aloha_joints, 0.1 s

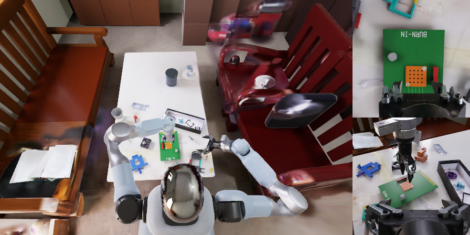R joints -52 17 11 113 47 -25 -39, 433 -162 212, 36 72 -60, 89 -45 0, 103. L joints 143 72 -87 -79 3 -24 58, 503 51 76, 0 0 -100, -8 100 0, 62. Camera -90 32 1383, 53 -3 -85, -3 -100 2
[2.493, 1.265, -1.522, -1.375, 0.044, -0.418, 1.005, 0.60, -0.910, 0.302, 0.186, 1.981, 0.823, -0.437, -0.672, 1.00]

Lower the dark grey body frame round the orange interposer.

[2.452, 1.115, -1.518, -1.526, 0.139, -0.403, 0.904, 0.60, -0.893, 0.323, 0.135, 1.921, 0.740, -0.382, -0.746, 0.62]
